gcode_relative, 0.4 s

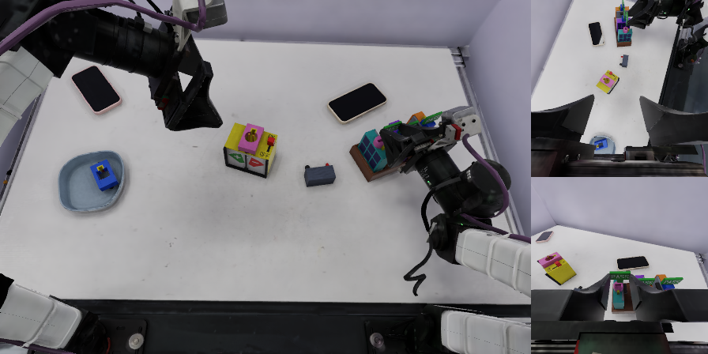R 370 -263 155, 93 38 2, 38 -93 -1, 39. L 326 78 305, 21 -79 -58, -96 -29 5, 95. Camera -2 8 698, 44 -3 -90, 0 -100 3

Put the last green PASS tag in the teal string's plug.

T1 G91 G1 X0.1 Y-0.4 Z-1.2 A-0.2 B0.2 C-0.2 S0.0
T2 G91 G1 X0.0 Y0.0 Z0.0 A0.0 B0.0 C0.0 S94.7
